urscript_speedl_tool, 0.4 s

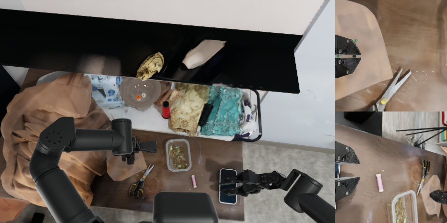R 267 1184 257, -71 71 2, 3 0 100, 24. L -145 1261 392, 0 100 1, 8 1 -100, 7. Camera 1281, 2 89 46, 100 -2 0

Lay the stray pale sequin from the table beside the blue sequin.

speedl(in_tool([0.000, 0.000, 0.000, 0.00, 0.00, 0.00]), a=5) # right
rq_move(197) # right
speedl(in_tool([0.000, 0.001, 0.001, -0.01, 0.00, 0.00]), a=5) # left
rq_move(212) # left
